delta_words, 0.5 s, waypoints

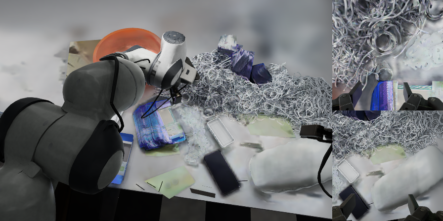R 417 552 199, 9 94 32, 96 0 -29, 88. L 23 827 502, 0 100 0, 40 -1 -92, 73. Camera 898, 0 89 46, 100 0 0

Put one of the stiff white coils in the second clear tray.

R right 0 tipaway 0 close 1 L right 3 down 17 away 3 ccw 12 close 15
